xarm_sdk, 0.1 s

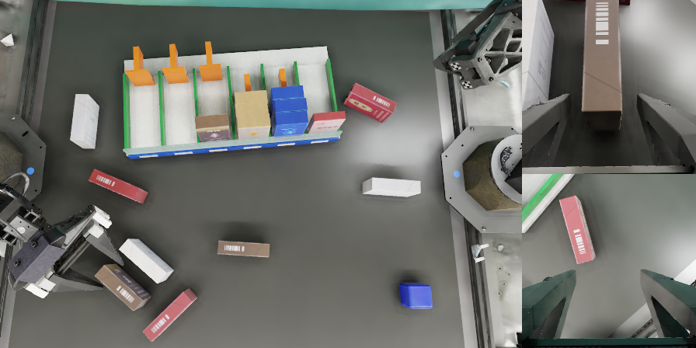R 154 -294 215, 29 33 -90, 75 -67 0, 43. L -178 235 32, -51 -63 -59, -78 63 0, 42. Camera -137 -3 677, 21 -3 -98, 1 -100 4
right.set_servo_cartesian([154.0, -294.1, 214.8, 179.9, -26.1, 48.3])
right.set_gripper_position(641)
left.set_servo_cartesian([-178.5, 235.2, 32.3, -179.7, -54.0, -129.0])
left.set_gripper_position(637)

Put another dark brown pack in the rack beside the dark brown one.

right.set_servo_cartesian([154.0, -294.0, 214.8, 179.8, -26.2, 48.3])
right.set_gripper_position(642)
left.set_servo_cartesian([-178.7, 234.5, 33.4, -179.4, -54.4, -129.3])
left.set_gripper_position(597)
